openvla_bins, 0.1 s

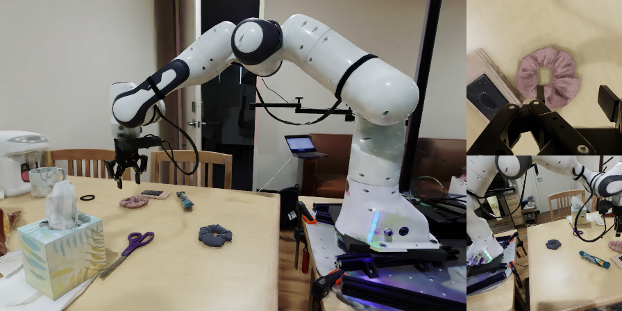R -372 101 881, -4 97 25, -66 16 -74, 61. Camera 387, 2 -98 -22

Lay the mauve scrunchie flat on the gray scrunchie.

128 128 128 128 128 128 177
